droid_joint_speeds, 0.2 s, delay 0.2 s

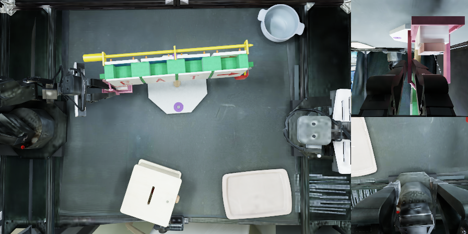R joints 2 -43 22 0 96 3, -5 -295 308, 0 23 -97, 100 -1 0, 37. L joints 52 -16 74 67 -48 -32, 112 194 108, 3 -90 -43, 100 4 -1, 6. Camera 4 -9 862, 4 1 -100, 0 -100 -1

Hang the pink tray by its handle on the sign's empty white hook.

[0.00, 0.00, 0.00, 0.00, 0.00, 0.00, 0.39, -0.02, -0.01, 0.01, -0.01, 0.01, 0.00, 1.00]
